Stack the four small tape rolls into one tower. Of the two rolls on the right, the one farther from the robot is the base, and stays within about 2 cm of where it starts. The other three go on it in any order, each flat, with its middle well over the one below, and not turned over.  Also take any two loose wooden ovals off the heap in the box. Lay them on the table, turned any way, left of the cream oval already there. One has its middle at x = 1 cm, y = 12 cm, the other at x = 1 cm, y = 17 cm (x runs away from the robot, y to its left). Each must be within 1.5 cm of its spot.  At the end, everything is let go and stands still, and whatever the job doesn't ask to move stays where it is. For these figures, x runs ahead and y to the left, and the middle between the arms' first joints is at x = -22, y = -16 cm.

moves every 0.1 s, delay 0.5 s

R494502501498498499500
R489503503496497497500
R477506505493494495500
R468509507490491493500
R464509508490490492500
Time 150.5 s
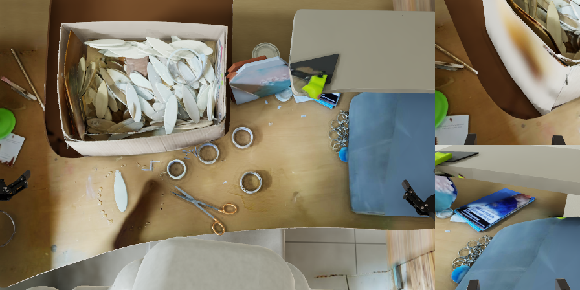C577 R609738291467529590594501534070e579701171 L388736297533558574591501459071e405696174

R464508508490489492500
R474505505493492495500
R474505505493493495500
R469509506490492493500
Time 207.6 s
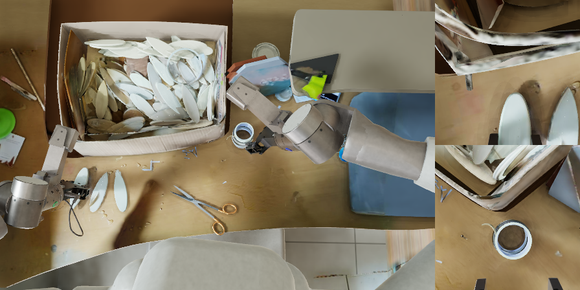C577 R522740314475594523566500575057e611658271 L415769289509597523596497474030e366658225

hold
hold
hold
hold
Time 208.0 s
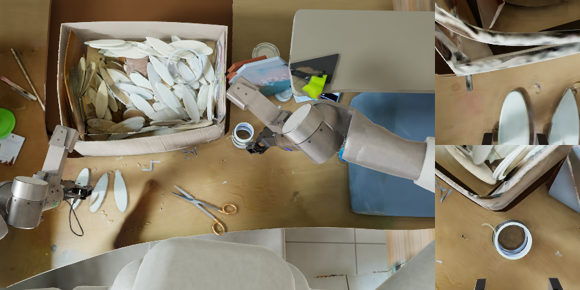C577 R522740314475594523566500575057e611658271 L415769289509597523597497474041e366658224

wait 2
L499496500499501499500e500498496
L496483501498501496500e501493486
L491466504497501494500e503487473
L487454501497501492500e506484465
L487449497497500492500e509485462
L487455493497498494500e509489467
L492469496499498496500e507494479
L496486500e503498492
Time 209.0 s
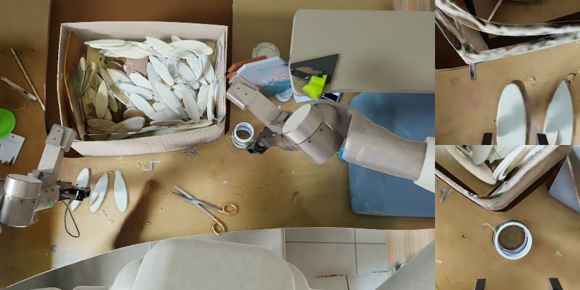C577 R522740314475594523566500575057e611658271 L414763288515597518596490472041e367655219

L499496502
hold
hold
hold
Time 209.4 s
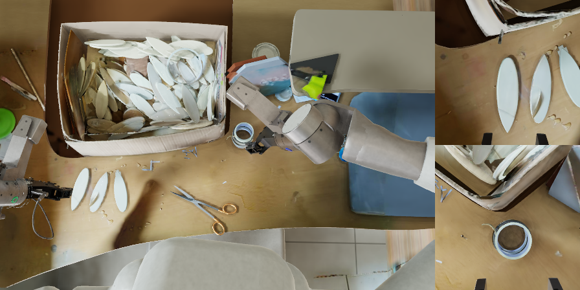C577 R522740314475594523566500575057e611658271 L410746285525596513594479474041e369651208

hold
hold
hold
hold
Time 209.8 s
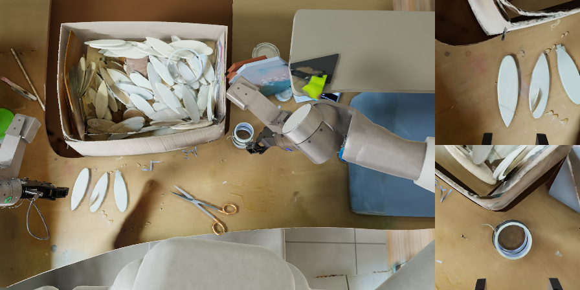C577 R522740314475594523566500575057e611658271 L410745285525596513594479474041e370650206

hold
hold
hold
hold
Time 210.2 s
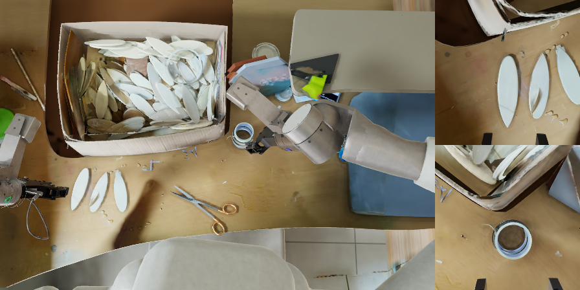C577 R522740314475594523566500575057e611658271 L410745285525596513594479474041e370650206

hold
hold
hold
hold
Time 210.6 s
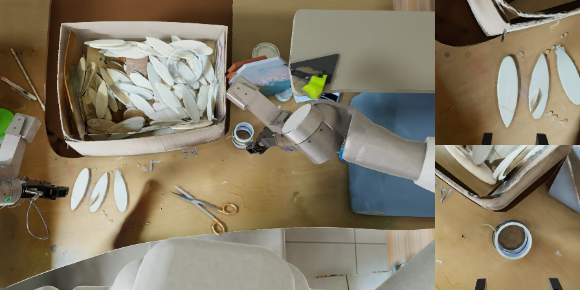C577 R522740314475594523566500575057e611658271 L410745285525596513594479474041e370650206

hold
hold
hold
hold
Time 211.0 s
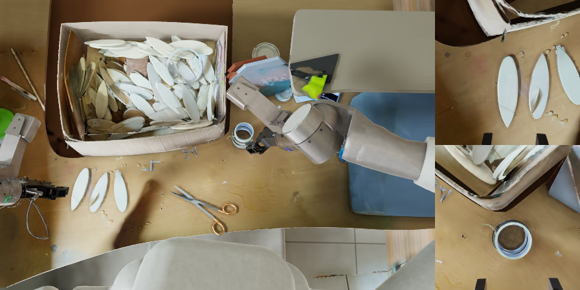C577 R522740314475594523566500575057e611658271 L410745285525596513594479474041e370650206

done
